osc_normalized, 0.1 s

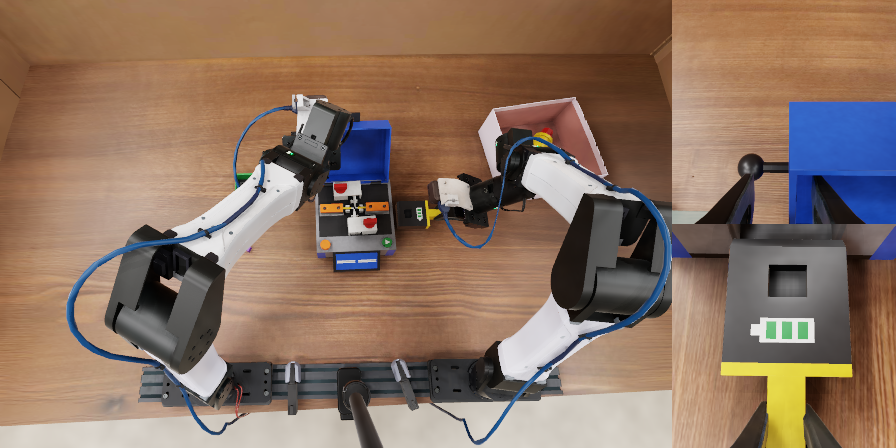R 326 -196 34, 0 58 -82, 100 1 1, 16. L 447 69 123, 68 3 -74, 3 -100 -2, 29. Camera 63 31 787, 31 -1 -95, -1 -100 0

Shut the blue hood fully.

[0.000, 0.000, 0.000, 0.000, 0.000, 0.000, 0.98, -0.001, -0.003, 0.002, 0.000, -0.002, -0.005, 0.38]
